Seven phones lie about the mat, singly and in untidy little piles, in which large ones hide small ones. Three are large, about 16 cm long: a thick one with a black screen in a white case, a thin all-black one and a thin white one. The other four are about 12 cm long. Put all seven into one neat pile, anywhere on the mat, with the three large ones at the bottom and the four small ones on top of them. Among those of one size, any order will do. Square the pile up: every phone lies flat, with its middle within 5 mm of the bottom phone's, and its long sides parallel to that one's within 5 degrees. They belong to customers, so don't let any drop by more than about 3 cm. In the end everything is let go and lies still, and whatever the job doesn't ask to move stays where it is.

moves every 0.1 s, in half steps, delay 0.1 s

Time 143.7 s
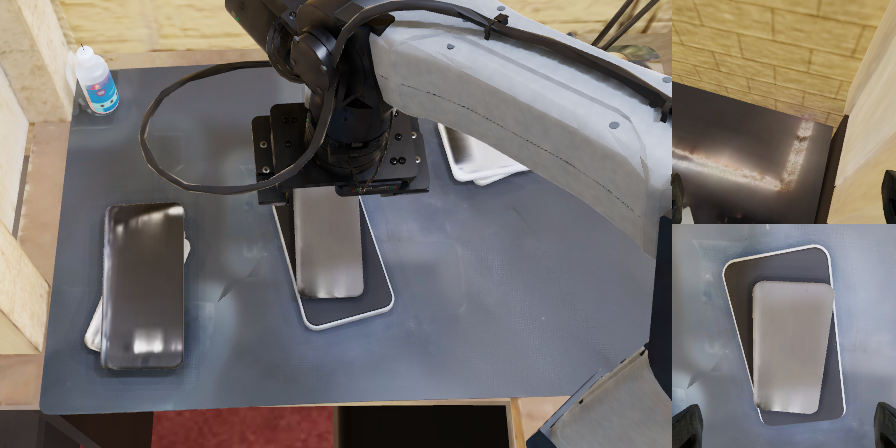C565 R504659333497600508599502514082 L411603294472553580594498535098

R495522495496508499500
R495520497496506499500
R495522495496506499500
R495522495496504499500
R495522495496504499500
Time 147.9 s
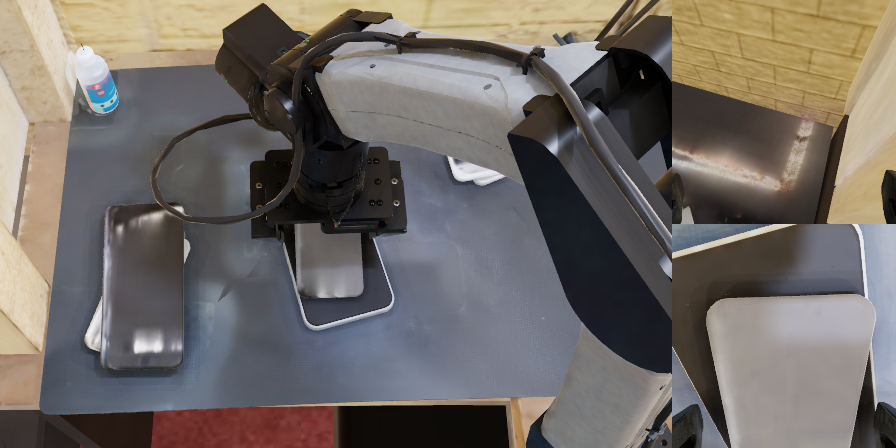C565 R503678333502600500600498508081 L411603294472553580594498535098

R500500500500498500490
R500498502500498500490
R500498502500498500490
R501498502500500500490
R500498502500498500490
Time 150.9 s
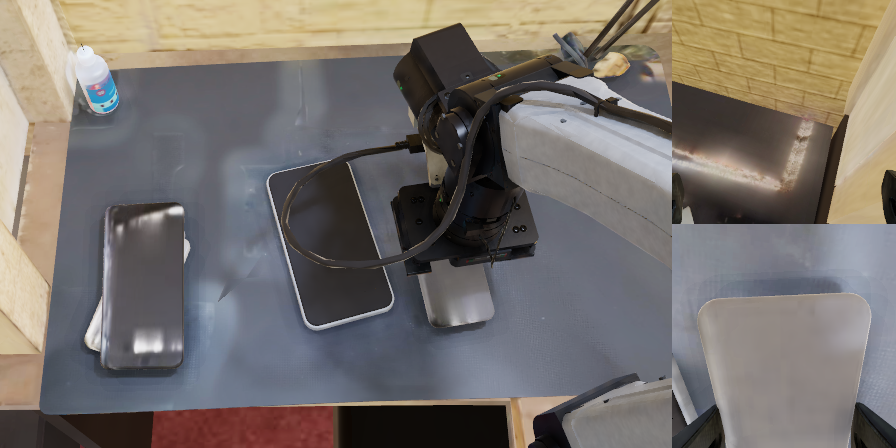C565 R531677325501600502598498521061 L411603294472553580594498535098

R501510496
R500506498
R500504498500496500500
R498504500
R498504500498496500500
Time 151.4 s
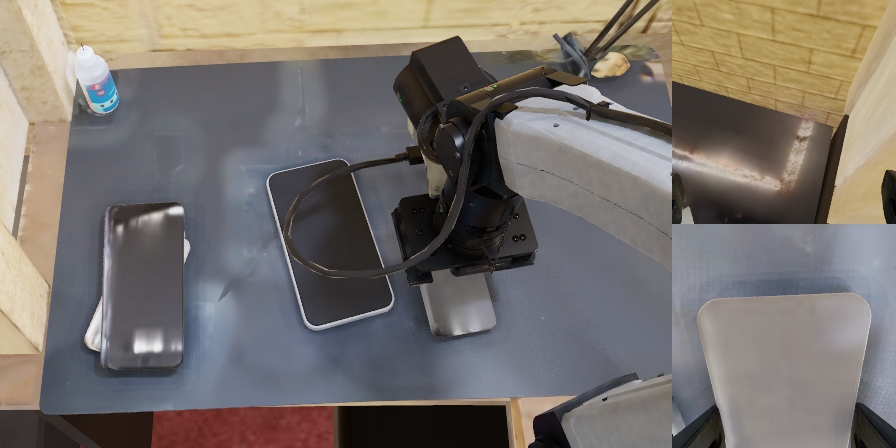C565 R531679324502600500597498522061 L411603294472553580594498535098

R500502500
R498500500
R498496501
R498496501
R497496503
R498496501
R498496501
R497496503
R497496503
R497496503
R497496503
R497496503
R497496503
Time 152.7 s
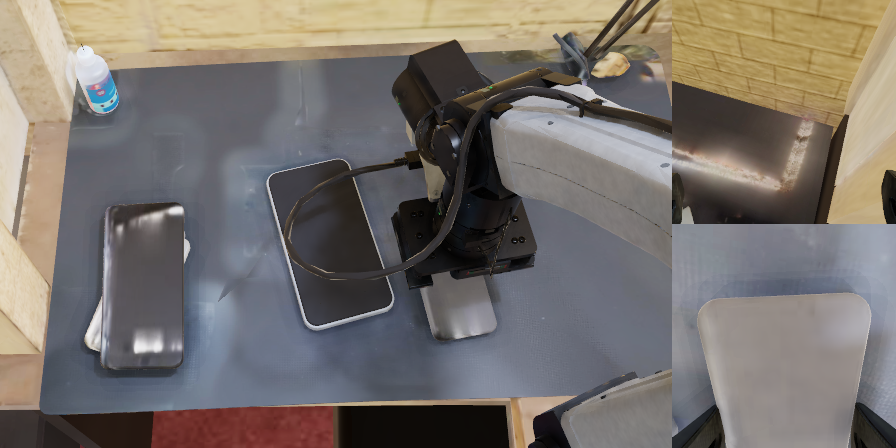C565 R531680324503600498597498523061 L411603294472553580594498535098

R497496503
R497496503
R497496503
R497496503
R497496503
R497496503
R497496503
R499496504
R499496504
R499496504
R499496504
R499496504
R499496504
R499496504502502500524
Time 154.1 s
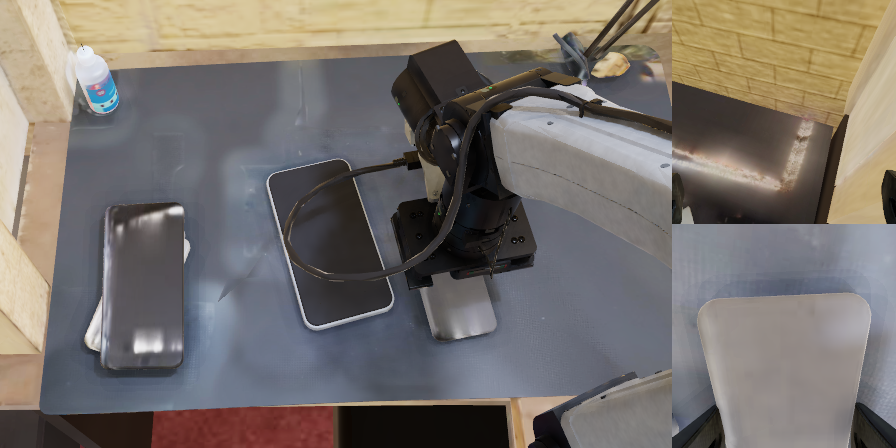C565 R531680323503600498597498524061 L411603294472553580594498535098

R500498502502502500524
R500498502502500500513
hold
hold
hold
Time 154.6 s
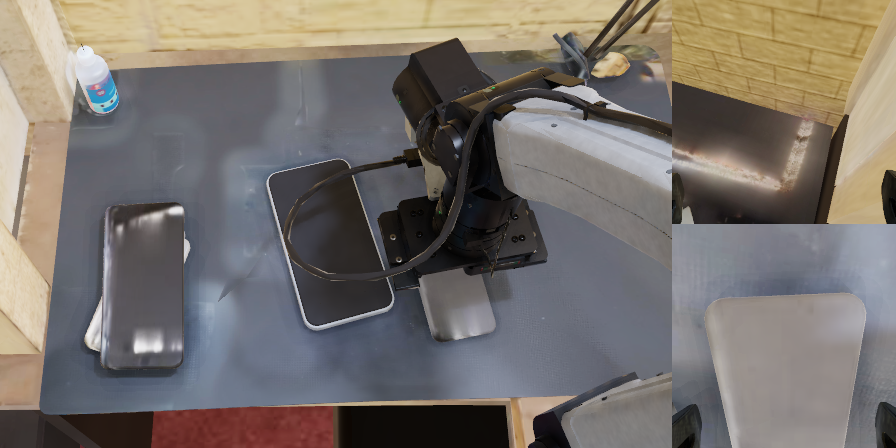C565 R531680324502600500597498524083 L411603294472553580594498535098

R495476513510502502500
R488448526517502506500
R482428525513500505500
R479424518504500501500
R461440516500500500515
R442450521501500502515
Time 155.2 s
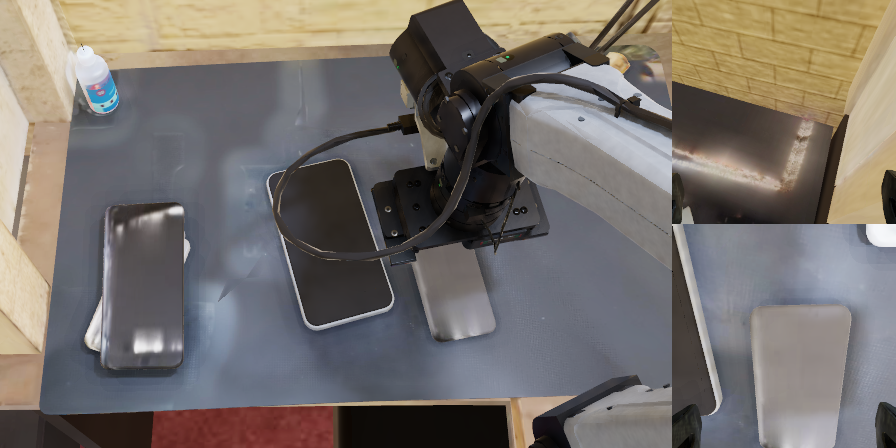C565 R527668327499600506597499526087 L411603294472553580594498535098

R431460523501502502507
R430468521
R439478517498506500500
R440478519498506500500
R438474518498506500500
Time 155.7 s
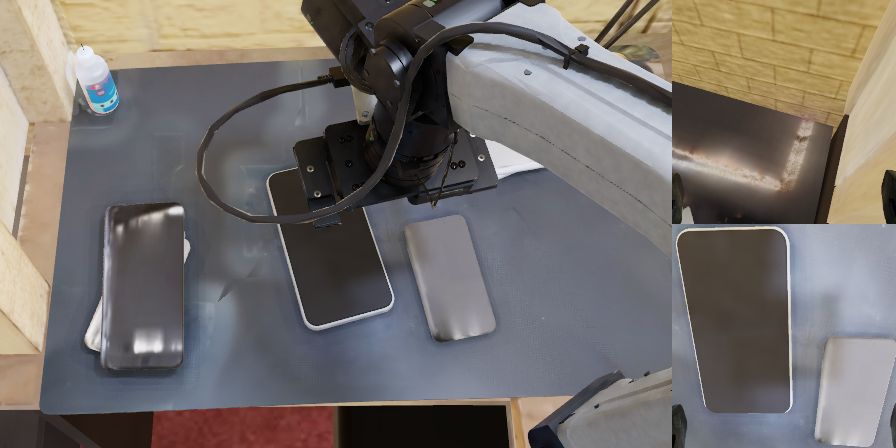C565 R513658332496599509595501530098 L411603294472553580594498535098

R446478518
R458484515500504500500
R469488509500504500500
R485512505497502497500
R496530501493502494500
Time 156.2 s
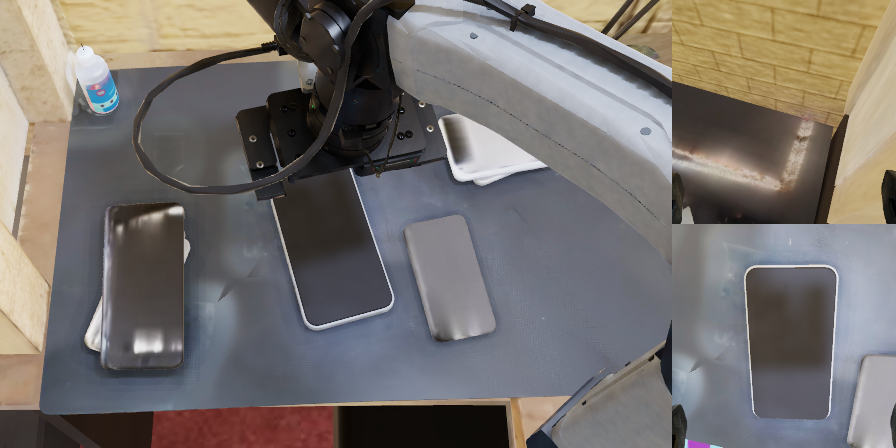C565 R502652335493599511595503531098 L411603294472553580594498535098

R505544497490502491500
R505540497492502492500
R508542492490502491500
R511544488490502491500
R511548486490502489500
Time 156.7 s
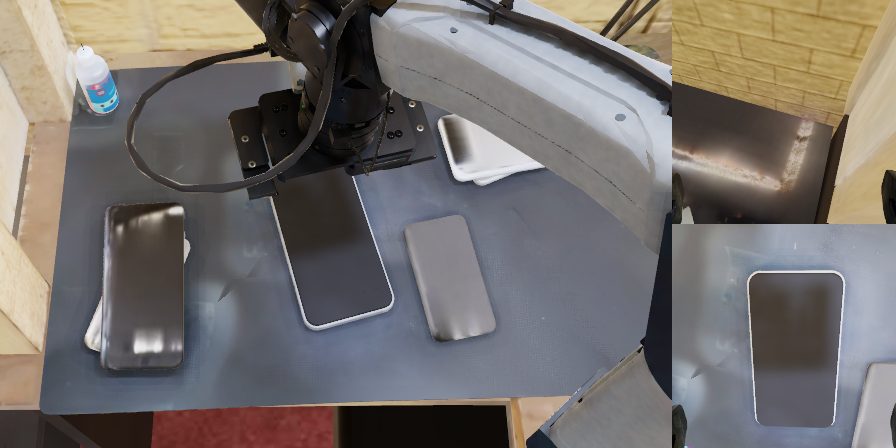C565 R501655336494599510595503531098 L411603294472553580594498535098

R513548487488502489500
R513546487488502489500
R513546487490500489500
R513542487490500491500
R513536487492502492500
